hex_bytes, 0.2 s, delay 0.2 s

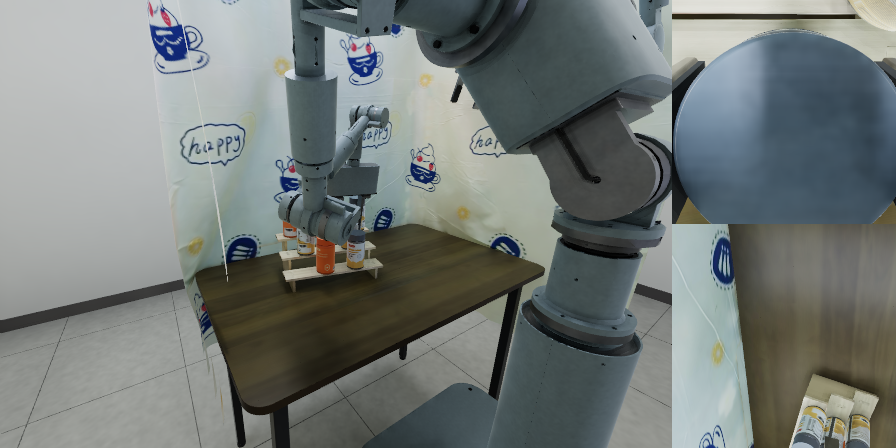R 442 -100 1086, -19 95 23, 48 30 -83, 88. L 42 261 870, -4 99 12, 95 0 32, 51. Camera 430, 0 30 95, 100 0 0

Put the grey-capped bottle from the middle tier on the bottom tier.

80080080080080080003080474F715800800800849
